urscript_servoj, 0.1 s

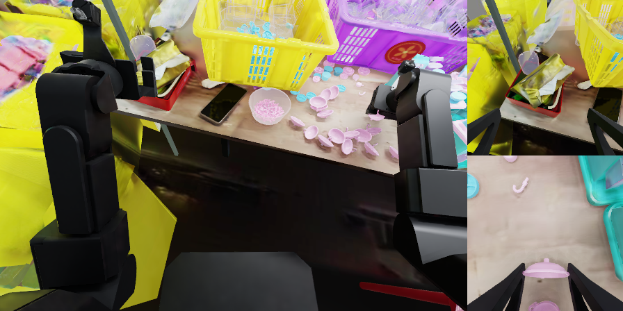R joints -25 20 -4 -79 -14 -11 83, 622 -394 29, 38 -12 -92, -33 -94 -1, 47. L joints 14 -8 2 120 6 -1 -68, 581 239 210, 91 1 -40, -2 -100 -7, 99. Torso joints 100. Base. Camera 216 27 483, 50 -1 -87, 0 -100 1
servoj([-0.4429, 0.3432, -0.0703, -1.3763, -0.2439, -0.1989, 1.4453]) # right
rq_move(136) # right
servoj([0.2430, -0.1439, 0.0339, 2.1020, 0.1011, -0.0207, -1.1903]) # left
rq_move(3) # left
set_torso([0.100])
set_base([0.000, 0.000, 0.0000])

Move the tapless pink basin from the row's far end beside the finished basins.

servoj([-0.4429, 0.3482, -0.0680, -1.3719, -0.2462, -0.1989, 1.4453]) # right
rq_move(148) # right
set_base([0.000, 0.000, -0.0003])
